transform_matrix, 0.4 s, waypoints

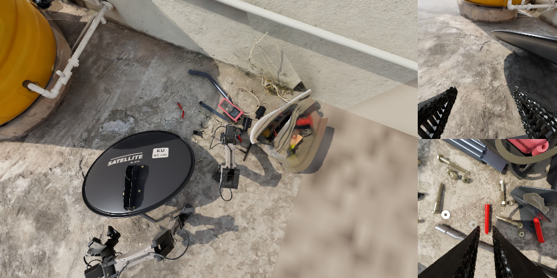R 163 -434 49, 24 -27 -93, -79 -62 -2, 24. L 278 497 297, 83 -4 -55, -2 -100 4, 94. Camera 95 -166 1301, 12 -12 -99, -74 -68 0
right matrix: 0.572 -0.786 0.237 0.163 -0.737 -0.618 -0.273 -0.434 0.361 -0.018 -0.932 0.049; gripper: 0.024
left matrix: 0.554 -0.015 0.833 0.278 0.026 -0.999 -0.036 0.497 0.832 0.042 -0.553 0.297; gripper: 0.094

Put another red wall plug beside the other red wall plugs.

right matrix: 0.585 -0.778 0.229 0.160 -0.731 -0.628 -0.266 -0.430 0.351 -0.012 -0.936 0.044
left matrix: 0.553 -0.016 0.833 0.278 0.026 -0.999 -0.036 0.497 0.833 0.042 -0.552 0.297
